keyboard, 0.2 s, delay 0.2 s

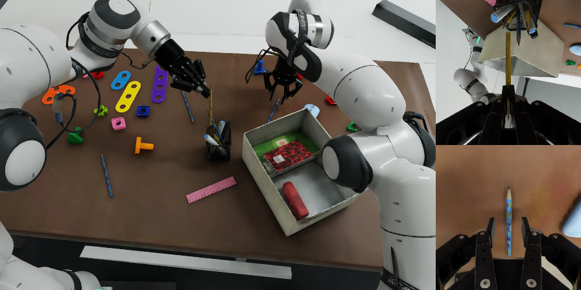R 197 810 669, -13 94 -30, 90 -1 -43, 38. L -44 599 521, 70 48 -53, 47 25 85, 6. Camera 847, -2 86 51, 100 2 0

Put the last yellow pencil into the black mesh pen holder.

R> f6 x1 L> a3 f24 s9 q4 l1 x6
